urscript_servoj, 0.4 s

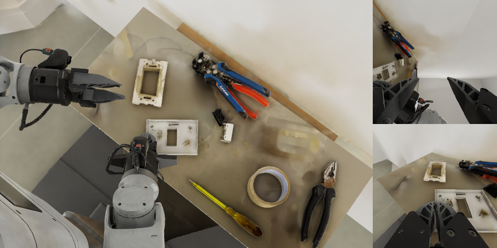R joints -105 -81 50 -73 1 5 -5, 265 50 37, 60 47 -65, 62 -79 0, 2. L joints 117 -63 -84 -83 -77 38 -49, 276 116 230, 58 -82 -3, 1 -3 100, 64. Camera 133 -180 1105, 20 16 -97, 63 -78 0
servoj([-1.8248, -1.4114, 0.8739, -1.2770, 0.0092, 0.0800, -0.0923]) # right
rq_move(250) # right
servoj([2.0499, -1.0956, -1.4615, -1.4498, -1.3514, 0.6669, -0.8561]) # left
rq_move(48) # left

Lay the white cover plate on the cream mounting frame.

servoj([-1.9195, -1.3568, 0.9500, -1.4909, 0.0630, 0.1887, -0.1282]) # right
rq_move(255) # right
servoj([2.0268, -1.1100, -1.4464, -1.4743, -1.3486, 0.6886, -0.7836]) # left
rq_move(51) # left
